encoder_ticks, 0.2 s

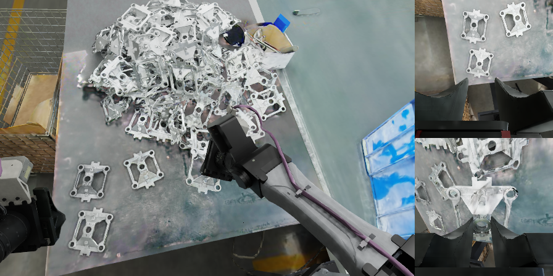R joints 21 90 66 -33 -2 47, 341 -62 122, 50 24 -84, -31 -85 -43, 27. L joints 17 71 80 -64 16 21, 279 278 249, 62 -10 -78, -17 -99 0, 46. Camera 124 -4 763, 43 -11 -90, -25 -97 0
2287,3067,2800,1667,2021,2583,27,2239,2857,2963,1324,2234,2291,46

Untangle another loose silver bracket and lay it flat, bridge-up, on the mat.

2369,3114,2853,1630,2093,2599,0,2239,2857,2963,1324,2234,2291,46
